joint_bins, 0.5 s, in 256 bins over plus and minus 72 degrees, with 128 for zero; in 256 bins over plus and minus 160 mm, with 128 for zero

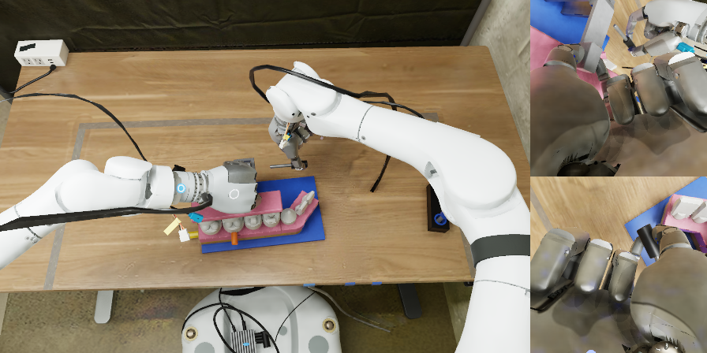R joints 37 -26 -111 -78 -1 -12 66, 548 -110 138, -46 -53 -71, -82 -5 57, 14, tips -60 -153 224, -57 -175 225, -31 -146 129, -10 -149 126, 9 -156 117. L joints -5 65 68 -122 65 -40 0, 457 33 206, 58 -6 -81, 4 -99 10, 15, tips -48 152 216, -48 178 218, -20 149 122, 1 151 118, 20 157 110. Camera 107 0 1036, 42 -2 -91, -6 -100 0

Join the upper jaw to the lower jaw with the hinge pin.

128 128 128 128 128 128 128 0 128 128 128 128 128 128 128 128 128 128 128 128 128 128 128 126 122 131 130 126 126 118 0 128 128 128 128 128 128 128 128 128 128 128 128 128 128 128
